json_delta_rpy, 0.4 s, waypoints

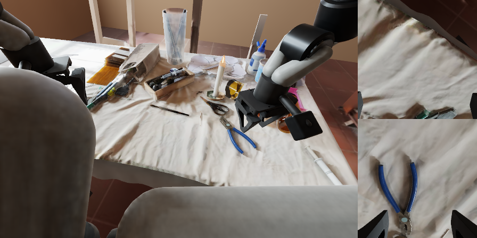R 320 -127 133, 0 0 -100, -32 95 1, 52. L 334 317 193, -1 -1 -100, -33 94 0, 89. Base. Camera 56 59 428, 70 -1 -72, -1 -100 0

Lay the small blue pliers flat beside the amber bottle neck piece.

{"right": {"position": {"x": 0.1, "y": -0.1, "z": -0.2}, "rotation": {"roll": 0.0, "pitch": 0.0, "yaw": -0.1}, "grip": 0.59}, "left": {"position": {"x": 0.1, "y": 0.0, "z": -0.2}, "rotation": {"roll": 0.0, "pitch": 0.0, "yaw": 0.1}}, "base": {"forward": 20.2, "left": -3.9, "turn_left": 1.3}}
